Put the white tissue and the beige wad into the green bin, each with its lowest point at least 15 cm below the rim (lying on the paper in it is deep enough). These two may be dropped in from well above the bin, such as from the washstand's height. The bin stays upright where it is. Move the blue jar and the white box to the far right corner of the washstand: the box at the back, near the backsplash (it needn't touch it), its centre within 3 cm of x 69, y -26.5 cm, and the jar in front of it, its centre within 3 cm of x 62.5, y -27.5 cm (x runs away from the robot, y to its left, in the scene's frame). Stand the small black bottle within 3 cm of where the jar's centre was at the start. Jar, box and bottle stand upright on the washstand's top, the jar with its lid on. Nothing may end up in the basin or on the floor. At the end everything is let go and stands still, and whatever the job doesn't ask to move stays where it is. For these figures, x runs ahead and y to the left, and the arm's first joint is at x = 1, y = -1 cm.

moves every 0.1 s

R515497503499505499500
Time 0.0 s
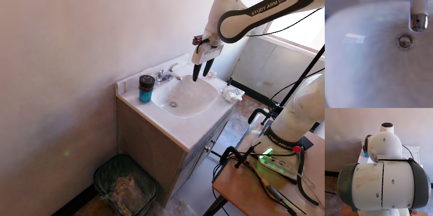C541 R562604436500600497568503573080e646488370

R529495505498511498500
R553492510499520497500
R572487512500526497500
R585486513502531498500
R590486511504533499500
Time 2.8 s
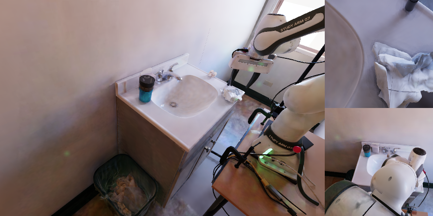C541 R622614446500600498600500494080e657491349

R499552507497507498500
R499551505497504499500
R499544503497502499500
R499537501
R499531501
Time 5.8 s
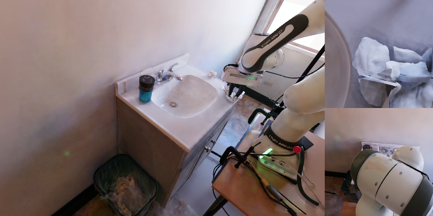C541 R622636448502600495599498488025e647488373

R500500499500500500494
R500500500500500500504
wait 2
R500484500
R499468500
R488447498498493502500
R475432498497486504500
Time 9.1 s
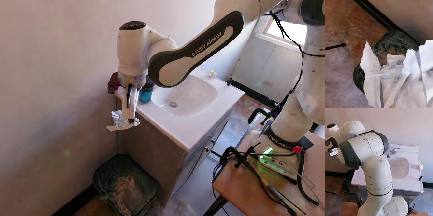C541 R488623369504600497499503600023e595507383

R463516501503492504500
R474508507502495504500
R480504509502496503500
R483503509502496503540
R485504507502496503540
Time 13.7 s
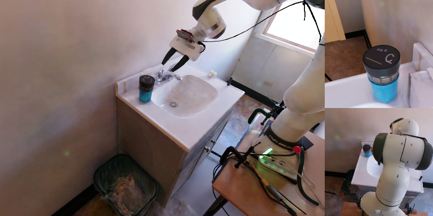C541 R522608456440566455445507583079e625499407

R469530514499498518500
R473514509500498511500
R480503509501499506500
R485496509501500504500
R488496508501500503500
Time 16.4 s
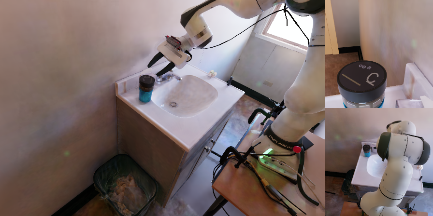C541 R504612451432557454443498582079e619506415

R490523495498502498500
R492526497498502498500
R491527498
R490526498
R490519499
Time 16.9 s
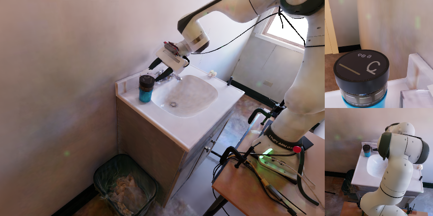C541 R503620449432557454444501583079e617509417

R491513500
R492508502
R493505502
R493504502
R493504501
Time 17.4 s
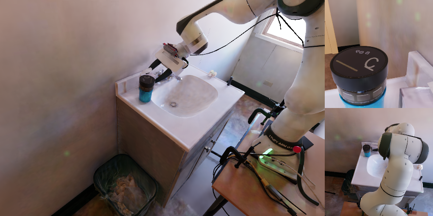C541 R503621450432557454444501583079e616510418

R494505501501500500491
R496504500501500500491
R498503501501500500482
R500501501500500500482
R501500501500500500482
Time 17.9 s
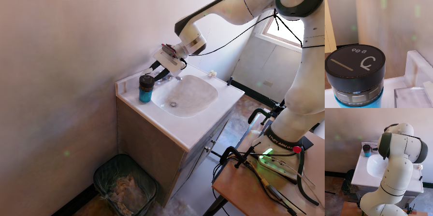C541 R501622449432558455444500583056e615511419

R502499501500500500482
R502499500500500500482
R501499499500500500482
R501499498500499500482
R501499498500499500482
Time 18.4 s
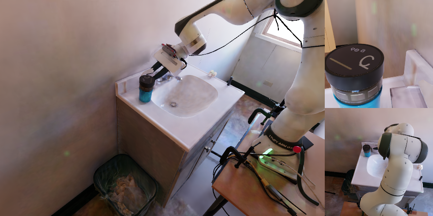C541 R501623450432558455445500583033e615511419

R501499498500499500491
R501499498500499500491
R501499498500500500491
R501499499
R501499499
R501499499
R501499499
R501499499
R502499499
R502499499
R502499499
R502499499
R502499499
R501499499
hold
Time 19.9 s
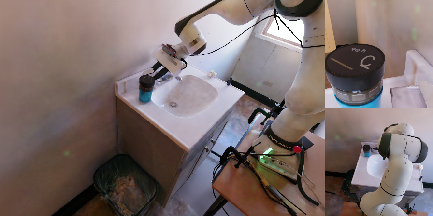C541 R501623450432558455445500583033e615511419

hold
hold
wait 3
R501487499
R503475498
R503457497
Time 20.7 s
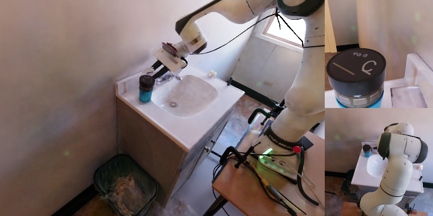C541 R501619449432557455444498583033e616509417

R504443497
R506443498
R509448499498502498490
R515460502498502498490
R519470505498503498490
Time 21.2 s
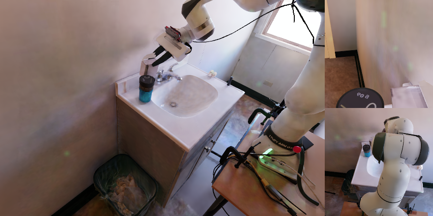C541 R501599450430556456445496583033e621501408

R527477511497503499490
R531480515497503499490
R541482524496502499490
R548483530496502499490
R558487540496501498490
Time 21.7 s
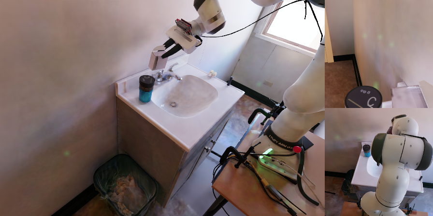C541 R514591458428554457447497585033e626497405

R566491548497499497490
R567498555497499496490
R565502561498500496490
R559507567498501496490
R554513571498502497490
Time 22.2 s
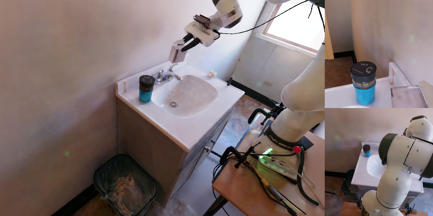C541 R539588478428555458450499586033e633498409

R549519575498504497490
R547523578498505497490
R545527580499506497490
R544529581499507498490
R540533578499508498490
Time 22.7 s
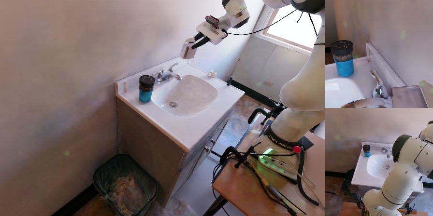C541 R558593505425557467459499591033e636505421

R537537574499508498490
R529540563499505498490
R522543554499504499490
R512544543
R507546535
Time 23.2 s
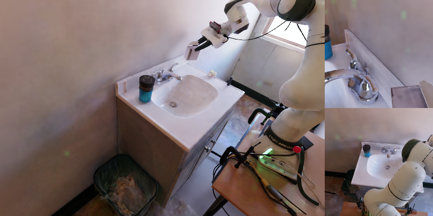C541 R567603523422557473467499594033e638515433

R503547527
R502547521
R502537516
R502526514
R502517513
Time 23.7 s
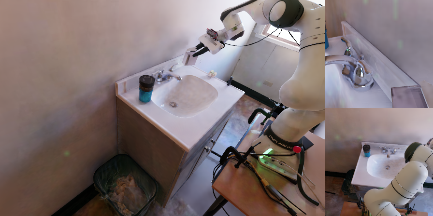C541 R567615527422555472466500594033e638524439

R502512512
R503511510
R503512509
R502511508
R500508506
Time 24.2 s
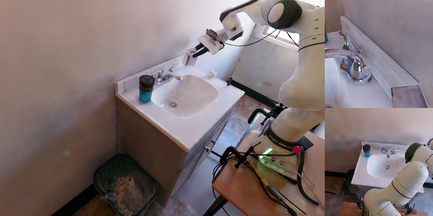C541 R568616529423557472466499594033e638526440

R500504504
R500501502
R500498501
R500497500
R500498499
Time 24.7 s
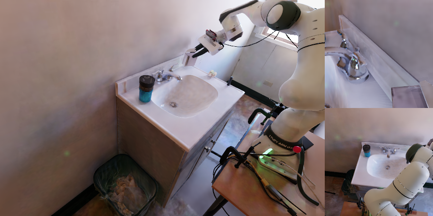C541 R568618530423557473466499594033e639527442

R500499498
R500499497
R500499498
R500499498
R501499498
R501499498
R498505499499497499490
R496510500499495499490
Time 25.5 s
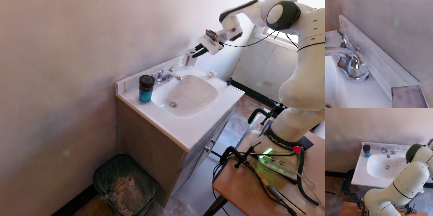C541 R568618530423558473466500594033e639527442

R495513501499496500490
R495515502499497501490
R496512502
R497508502
R497504502
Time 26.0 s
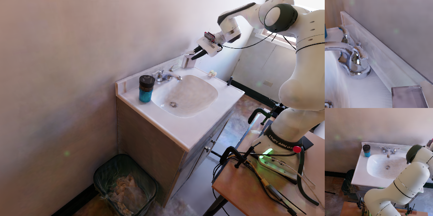C541 R567622530424558471464501593032e638530443

R497501502
R498501501
R499501500
hold
hold
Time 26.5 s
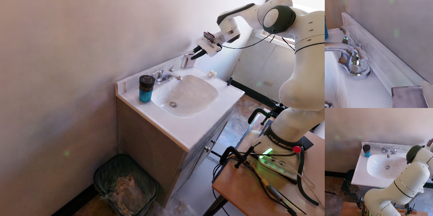C541 R566622530424557469463501593032e638532444

hold
R501501500501500500528
R501501500501500500528
R501501500501500500518
hold
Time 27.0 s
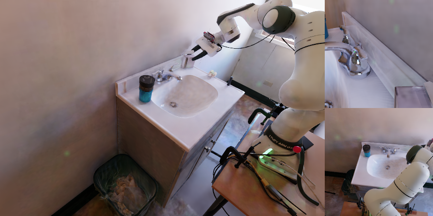C541 R566622530424557469463501593059e638532444

hold
hold
hold
hold
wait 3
R511492503
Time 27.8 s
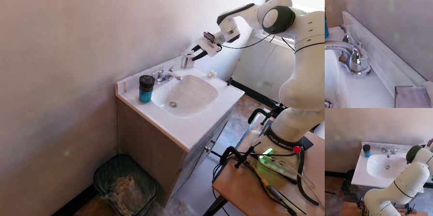C541 R567622530424558469462500593059e638532444

R522483508
R530475510500502499500
R535469510500503499500
R534467505499505497500
R532467500499507495500
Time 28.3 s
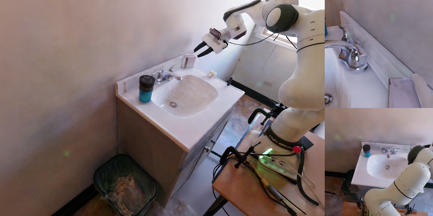C541 R577615535424559474466498594059e641528442

R535463489498511489521
R539459479497514484521
R546457466498517477510
R550457454498519471500
R549467445499520467500
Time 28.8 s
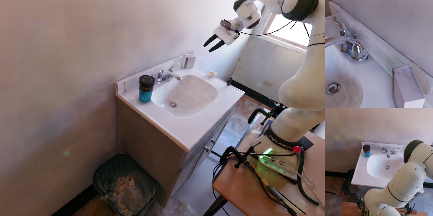C541 R592602532435575485481503598079e642512429

R546477439499520466500
R542494440500520465500
R539508443501520465500
R534525451502519465500
R529536459502518465500
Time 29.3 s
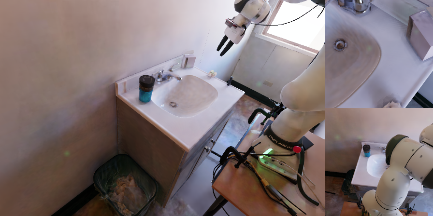C541 R608602515473596496504506600079e640496407

R520541471502516469500
R511542482502514473500
R505528492502510483500
R502515499502507491500
R502505504503505496500
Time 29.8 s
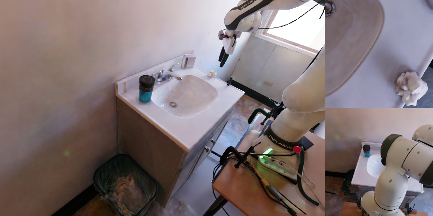C541 R611614507498600497516503599079e637495405

R504500506503504498500
R502499505503503498500
R501499504502503498500
R499500503502502499500
R498500501
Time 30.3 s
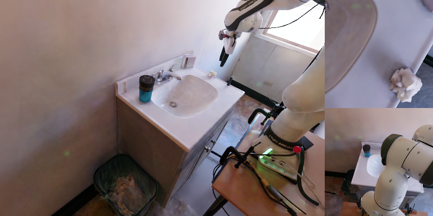C541 R613614509500600499519501598079e637495405

hold
hold
hold
hold
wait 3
R495512504
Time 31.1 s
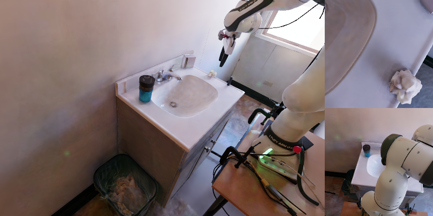C541 R612614509500600500519500598079e637496406

R488525507
R485540509
R484550511
R488554509
R492553508
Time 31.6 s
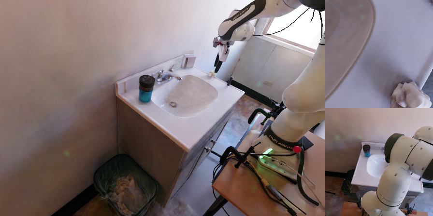C541 R608626510500600501519499598079e634499411

R495545508
R497539507
R497525507
R497514507
R496505507499501501494
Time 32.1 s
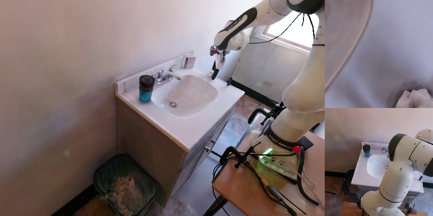C541 R608639510501600500518500598079e632504418

R496501507499501501494
R496501506499501501488
R497502502499501500488
R499503500498500500488
R499502498498500500488
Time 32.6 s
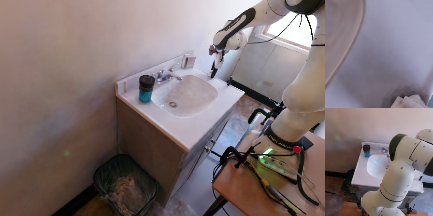C541 R607640512500600500519500598058e631505420

R500500498499500500488
R501499498499500500488
R501499498500500500488
R502499498500500500488
R502499499500500500488
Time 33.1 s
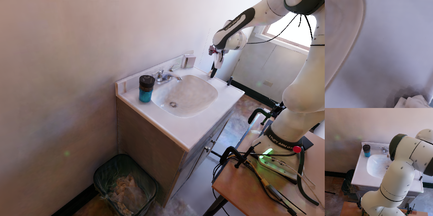C541 R606640512500600499520501598047e631505420

R502499499500499500494
R501499498500499500494
R501499498500499500494
R501499498500499500504
R501499498
R501499498
R501499498
R501499498
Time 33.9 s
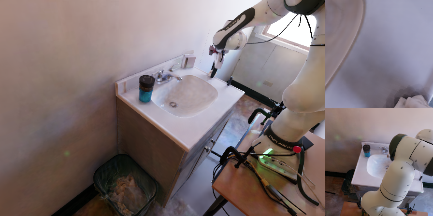C541 R607640512500600499520501598047e631505420

hold
hold
hold
hold
hold
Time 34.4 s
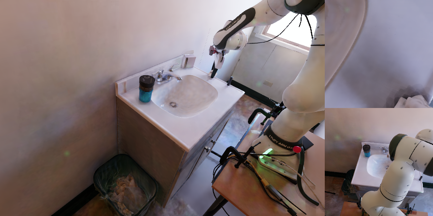C541 R607640511500600499519501598047e631505420

hold
hold
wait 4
R499485501
R499469500
R492450491500502498500
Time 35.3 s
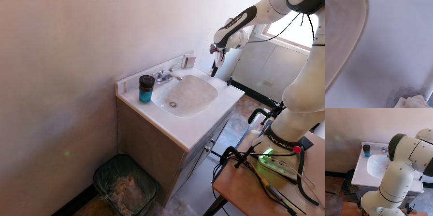C541 R607636511500600499519501598047e632503417

R485437482499504497500
R471445463499506496500
R461458447499508494500
R455478435499507494500
R453491429499507495500
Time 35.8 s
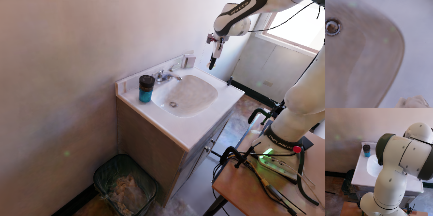C541 R592618496501600497523503597047e633495403

R453500429500506495500
R455503430500506496500
R456505433501505496500
R455506435502505497500
R454507437503505497500
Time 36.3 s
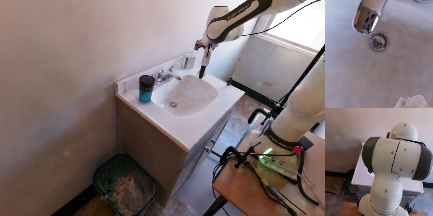C541 R573620467504600493527506596047e632492392

R452508439503504498500
R451509440504504498500
R450509440504504499500
R449510440504504499500
R448510441504504500500
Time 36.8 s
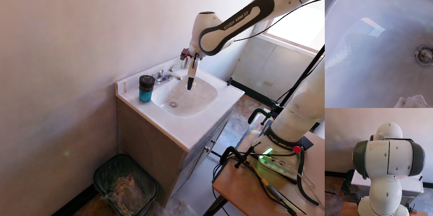C541 R556623443506600492528506596047e629491387

R447510441503504500500
R446511441503504500500
R444512441503504500500
R441512442503504500500
R438511442503504501500
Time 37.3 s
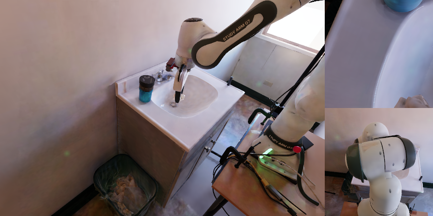C541 R537625413506600494530504595047e624492383

R436511442502504501500
R435510441502505501500
R435510440502505501500
R435508438503506501500
R435507437503506501500
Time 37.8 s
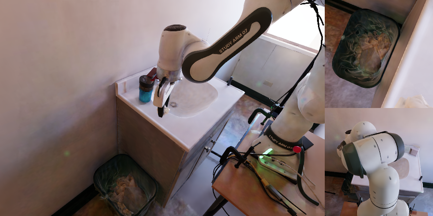C541 R520626390504600495532504595047e615495383

R437506435503507501500
R438505435503508501500
R440504435503509501500
R441504435503510501500
R449505445503509501500
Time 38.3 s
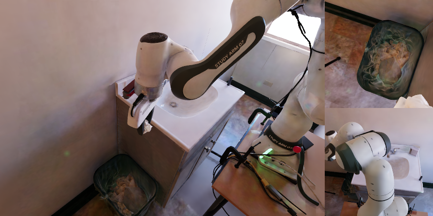C541 R500625360501600497538503593047e602501380

R456506456503509500500
R468507477503507500500
R477507493503506500500
R484507503503504500500
R488506506503504499500
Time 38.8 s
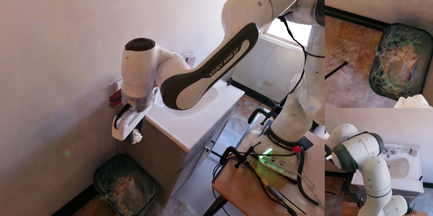C541 R493626350500600497541502591047e596506377

R490505505503503499533
R490504504502503500533
R491504502502503500521
R494504500
R497502499
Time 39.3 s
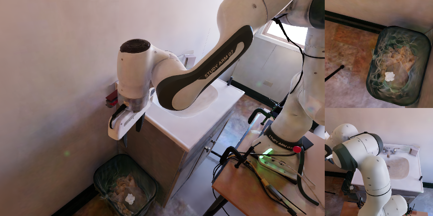C541 R491627351500600500544500590079e594508378

hold
hold
R501498501
R502499501
R502499501
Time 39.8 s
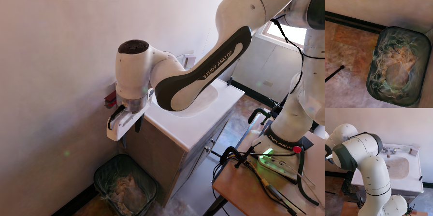C541 R490627351500600500544500590079e593508377

R502499501
R502499501
R502499501
R502499501
R502499501
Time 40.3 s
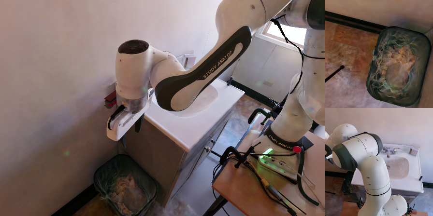C541 R490627351500600500544500590079e593508378

R502499501
R502499501
R502499501
R502499500
R502499500
R506495514501499502500
R511490527502499503500
R517483548504498506500
R522477564504496509500
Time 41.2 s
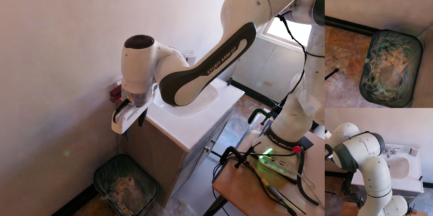C541 R492625357500600502545498589079e596506378

R527474573505495511500
R531472576505495512500
R533472574505494512500
R534472572505494513500
R534473570504494513500
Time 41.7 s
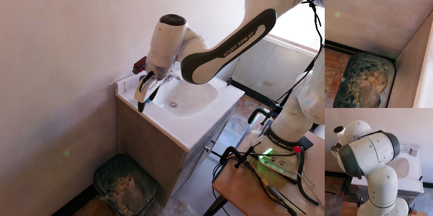C541 R502614390485598510542497591079e614495380

R533473569503494513500
R530475569503495514500
R526477570503495514500
R520482559503495513500
R514487548503495511500
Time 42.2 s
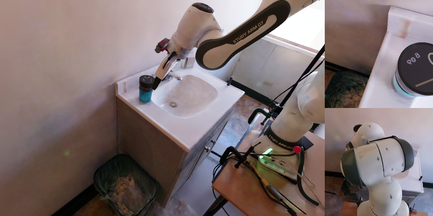C541 R512606417471595513539499592079e627490379

R506492527502496508500
R500496512501497505500
R497498503500497503500
R495498501500498503500
R495498501500498503500
